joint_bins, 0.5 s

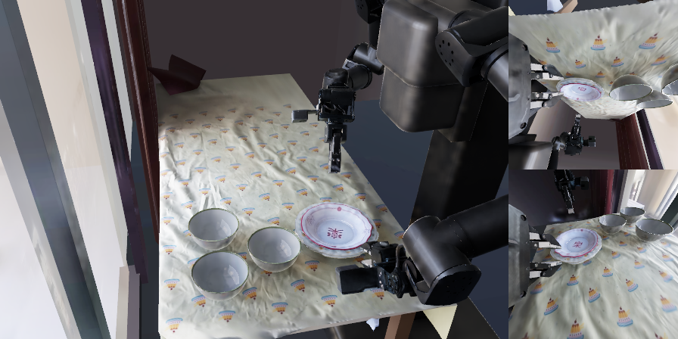R joints 22 -30 28 -131 -106 36 -58, 185 8 125, 16 61 -78, -20 -75 -63, 28. L joints 18 69 -8 -91 75 64 -51, 222 336 106, 0 -85 -52, 0 -52 85, 26. Camera 624 1003 826, -17 -82 -55, -98 20 0

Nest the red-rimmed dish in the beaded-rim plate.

128 128 127 127 127 128 128 71 128 128 128 128 128 128 128 66
